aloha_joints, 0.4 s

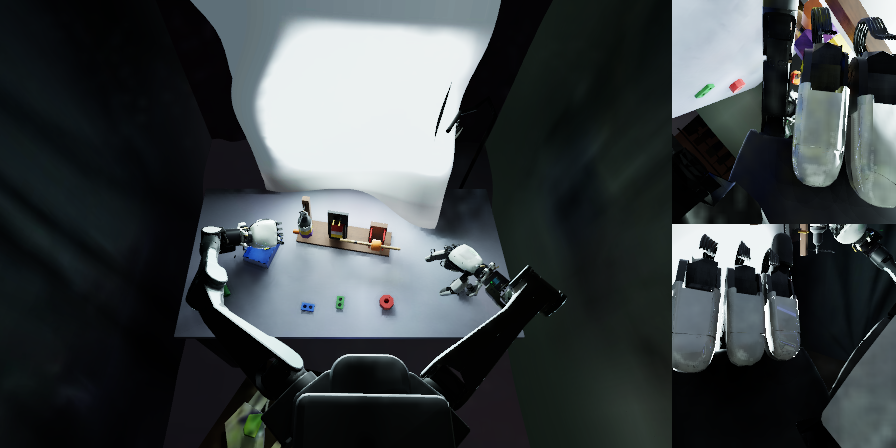R joints -87 -45 69 1 84 -15, 365 -248 133, -26 88 -40, -90 -37 -23, 89, tips 38 135 74, 42 16 83, 22 79 11, 36 77 -2, 48 77 -19. L joints 54 -68 116 61 -77 53, 511 341 64, 26 6 -96, 22 -97 0, 47, tips 18 -110 82, 19 -36 84, 16 -73 18, 32 -72 8, 49 -71 -4. Camera -127 50 1248, 51 3 -86, 6 -100 0
[0.948, -1.183, 2.024, 1.062, -1.337, 0.921, 0.50, 0.018, -0.110, 0.082, 0.019, -0.036, 0.084, 0.016, -0.073, 0.018, 0.032, -0.072, 0.008, 0.049, -0.071, -0.004, -1.513, -0.794, 1.203, 0.015, 1.475, -0.259, 0.95, 0.038, 0.135, 0.074, 0.042, 0.016, 0.083, 0.022, 0.079, 0.011, 0.036, 0.077, -0.002, 0.048, 0.077, -0.019]

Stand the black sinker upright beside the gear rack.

[0.859, -1.097, 1.941, 1.145, -1.303, 0.868, 0.58, 0.018, -0.109, 0.082, 0.019, -0.037, 0.084, 0.016, -0.073, 0.018, 0.032, -0.072, 0.008, 0.049, -0.071, -0.004, -1.564, -0.899, 1.419, -0.047, 1.451, -0.187, 0.82, 0.039, 0.131, 0.075, 0.043, 0.020, 0.083, 0.022, 0.079, 0.011, 0.036, 0.077, -0.002, 0.048, 0.077, -0.019]
